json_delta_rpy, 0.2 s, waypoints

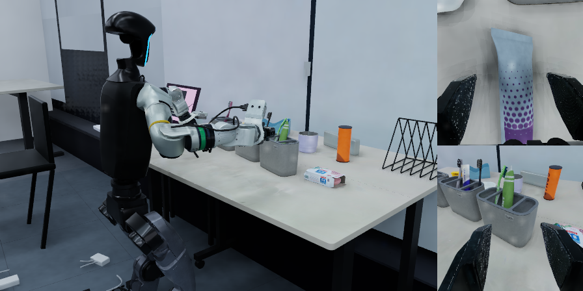R 276 -286 174, 88 46 -15, 46 -89 -2, 45. L 372 240 25, 40 -9 -91, -20 -98 1, 63. Camera -510 -1138 450, 56 78 -27, 81 -59 -1

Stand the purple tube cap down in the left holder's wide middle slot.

{"right": {"position": {"x": -0.4, "y": -0.3, "z": 0.0}, "rotation": {"roll": -0.1, "pitch": 0.2, "yaw": 0.2}}, "left": {"position": {"x": 2.5, "y": 0.1, "z": -12.9}, "rotation": {"roll": 0.2, "pitch": -1.0, "yaw": -0.4}}}
